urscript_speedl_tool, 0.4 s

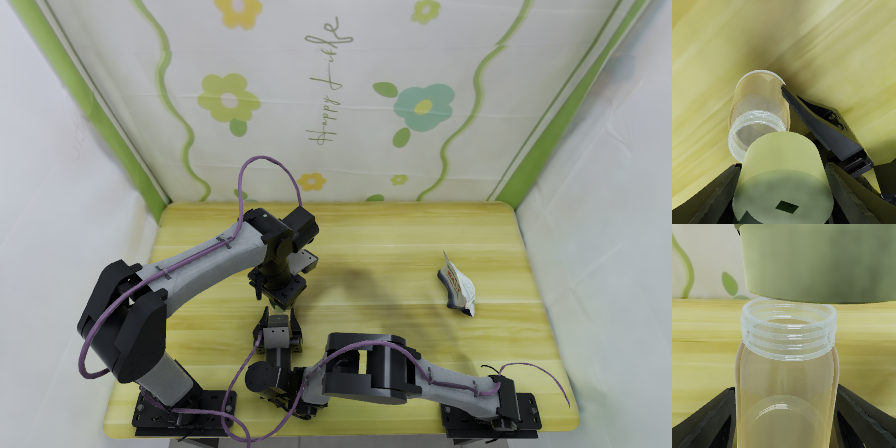R -112 869 335, -5 3 100, 100 -2 5, 53. L -100 785 333, 2 100 -6, 79 -5 -61, 46. Camera 908, 2 83 56, 100 -2 0

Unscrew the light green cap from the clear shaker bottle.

speedl(in_tool([0.000, 0.001, 0.002, 0.00, 0.00, 0.00]), a=5) # right
rq_move(147) # right
speedl(in_tool([-0.001, 0.000, -0.001, 0.00, 0.00, -0.01]), a=5) # left
rq_move(177) # left
